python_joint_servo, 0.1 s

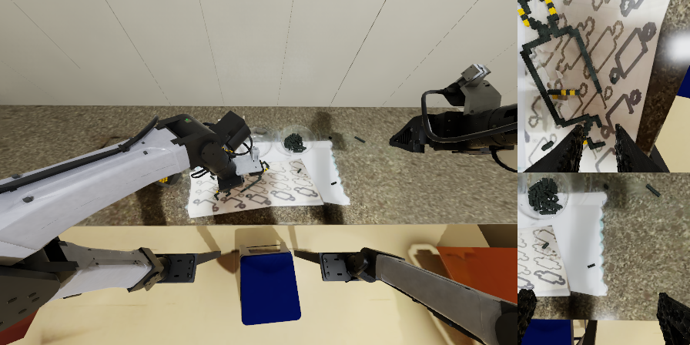R joints -14 77 98 -84 -7 -11, 275 -356 312, 46 1 -89, -2 -100 -2, 94. L joints -40 97 79 -61 7 33, 255 69 133, 6 -21 -98, -96 -27 -1, 27. Camera 68 6 573, 44 -1 -90, -1 -100 1
right.servo_j([-0.249, 1.343, 1.711, -1.466, -0.119, -0.195])
right.gripper.move(0.094)
left.servo_j([-0.705, 1.695, 1.386, -1.067, 0.116, 0.572])
left.gripper.move(0.027)

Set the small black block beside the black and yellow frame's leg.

left.servo_j([-0.757, 1.809, 1.354, -0.939, 0.151, 0.667])
left.gripper.move(0.024)
